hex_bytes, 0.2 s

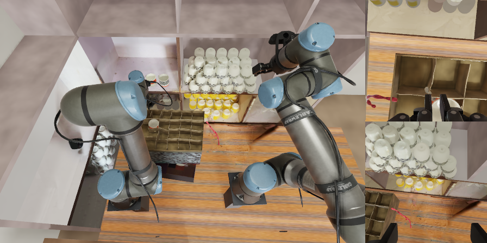R 335 600 590, -3 88 48, 100 -1 7, 88. L -248 998 702, 0 99 12, 100 -1 4, 14. Camera 1020, -2 86 51, 100 2 0

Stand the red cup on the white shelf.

8008008008008008000006058C9986814722801D6F
